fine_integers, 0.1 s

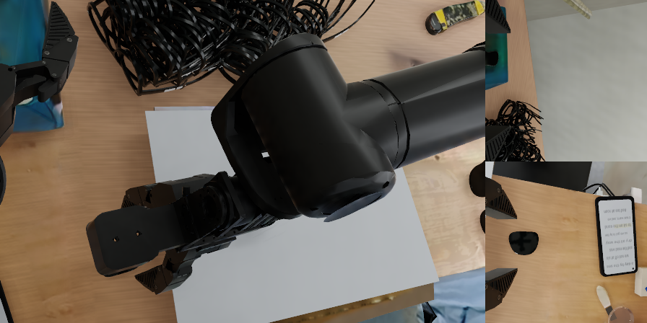R 244 85 82, -5 22 -97, 97 23 0, 66. L 482 239 240, 95 -13 -30, -14 -99 0, 108. Camera 153 196 759, 26 -34 -90, -10 -94 33
24391,8478,8232,-18301,-23227,-2103,6583,48225,23887,24033,24569,-1713,18126,10780

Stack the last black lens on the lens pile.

23881,10365,6488,-18381,-23490,-1746,6625,48225,23887,24033,24569,-1713,18126,10780
